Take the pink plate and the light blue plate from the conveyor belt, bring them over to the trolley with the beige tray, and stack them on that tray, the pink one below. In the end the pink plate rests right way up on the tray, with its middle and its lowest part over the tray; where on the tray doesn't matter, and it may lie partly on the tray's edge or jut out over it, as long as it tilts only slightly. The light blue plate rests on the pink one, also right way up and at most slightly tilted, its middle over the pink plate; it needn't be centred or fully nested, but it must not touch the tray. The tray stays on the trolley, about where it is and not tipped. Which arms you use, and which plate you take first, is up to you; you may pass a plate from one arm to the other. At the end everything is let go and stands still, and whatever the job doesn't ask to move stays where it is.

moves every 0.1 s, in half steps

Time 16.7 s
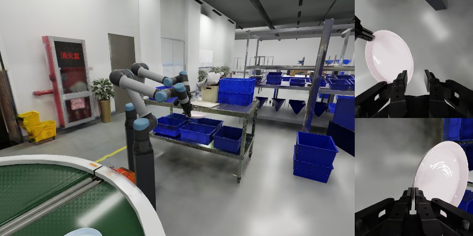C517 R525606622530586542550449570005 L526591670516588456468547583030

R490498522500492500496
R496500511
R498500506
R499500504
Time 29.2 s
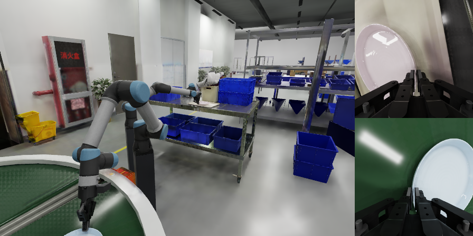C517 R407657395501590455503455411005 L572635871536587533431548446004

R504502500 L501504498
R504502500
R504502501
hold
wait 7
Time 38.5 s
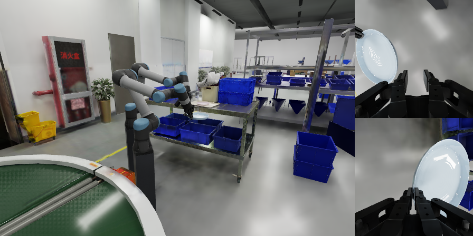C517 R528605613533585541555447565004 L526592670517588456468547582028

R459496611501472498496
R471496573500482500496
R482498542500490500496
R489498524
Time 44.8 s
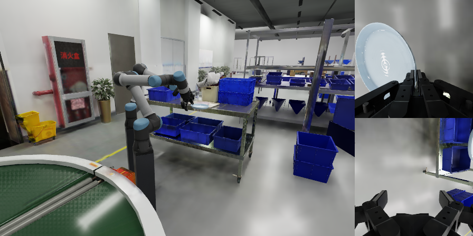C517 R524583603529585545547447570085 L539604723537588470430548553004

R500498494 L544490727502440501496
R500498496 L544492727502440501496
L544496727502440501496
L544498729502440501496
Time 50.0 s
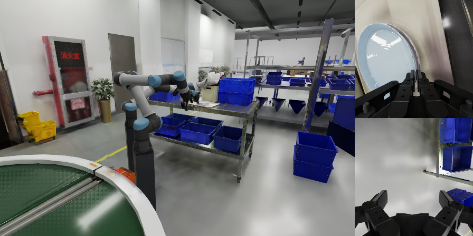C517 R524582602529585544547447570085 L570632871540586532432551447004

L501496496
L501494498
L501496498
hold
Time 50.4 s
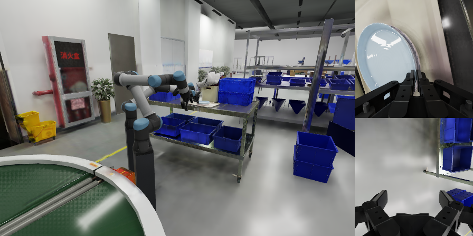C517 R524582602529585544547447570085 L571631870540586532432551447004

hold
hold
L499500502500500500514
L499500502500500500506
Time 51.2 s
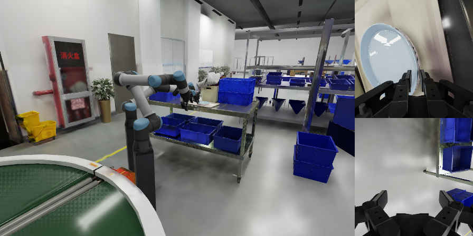C517 R524582602529585544547447570085 L571631870540586532432551447016

L488474491500500500521
L481464487500500500515
L473444480500500500531
L467428475499500502528
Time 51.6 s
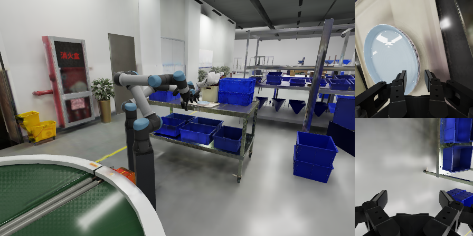C517 R524582602529585544547447570085 L569626869540586532432551447034

L462410469499500502540
L457398465499500502537
L456390464500500500540
L454384462500500500531
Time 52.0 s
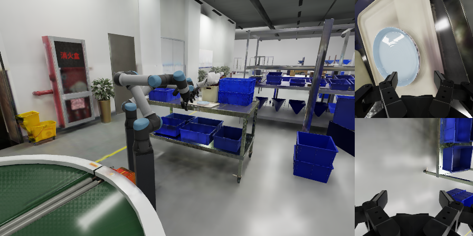C517 R524582602529585544547447570085 L564614865540586532432551447067

L457392465500500500524
L460400468499500502513
L469422474499500502507
L475442480
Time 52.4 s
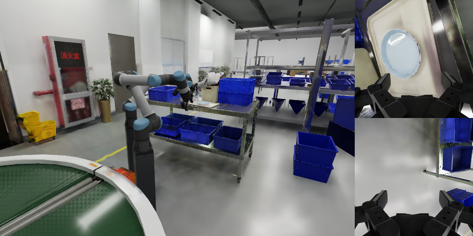C517 R524582602529585544547447570085 L559602862540586532432551447085

L484464486
L490480492
L493492495
L497498497
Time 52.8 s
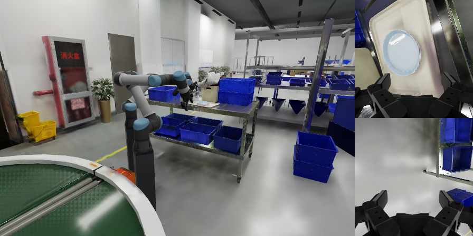C517 R524582602529585544547447570085 L558598860540586532432551447085

hold
hold
hold
hold
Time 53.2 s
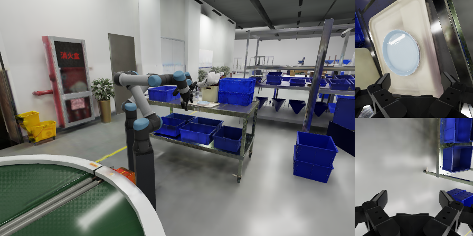C517 R524582602529585544547447570085 L558598860540586532432551447085

hold
hold
hold
hold
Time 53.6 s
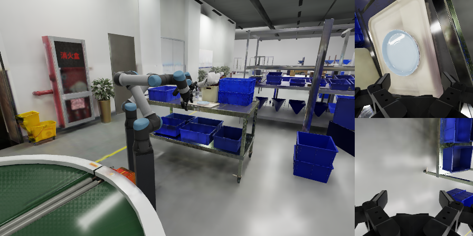C517 R524582602529585544547447570085 L558598860540586532432551447085

hold
hold
hold
hold
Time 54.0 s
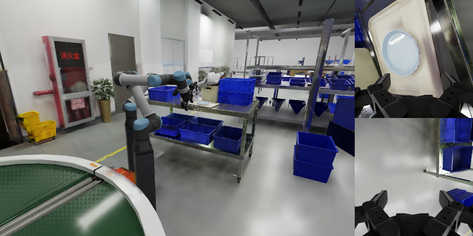C517 R524582602529585544547447570085 L558598860540586532432551447085

done
